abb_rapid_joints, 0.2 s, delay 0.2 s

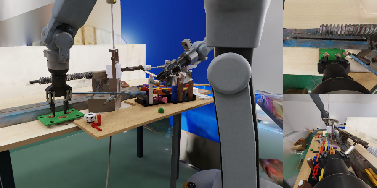R joints -67 28 -13 116 34 0 -7, 335 -64 119, 50 74 -45, 83 -56 -1, 22. L joints 142 67 -39 -61 -132 23 17, 584 345 21, 16 -6 -98, -37 -93 0, 41. Camera -71 926 307, 44 -86 -25, -89 -45 0
T_ROB_R: MoveAbsJ [-67.3,27.6,-13.2,116.0,33.5,0.4,-6.7], vmax, fine, tool0;
T_ROB_R: g_MoveTo 21.7;
T_ROB_L: MoveAbsJ [142.1,67.4,-39.0,-61.1,-131.8,22.6,16.8], vmax, fine, tool0;
T_ROB_L: g_MoveTo 41.3;

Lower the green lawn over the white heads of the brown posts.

T_ROB_R: MoveAbsJ [-70.3,23.8,-12.6,122.3,28.0,4.1,-0.1], vmax, fine, tool0;
T_ROB_R: g_MoveTo 22.2;
T_ROB_L: MoveAbsJ [140.0,66.4,-38.2,-62.4,-130.9,22.9,17.6], vmax, fine, tool0;
T_ROB_L: g_MoveTo 0.0;
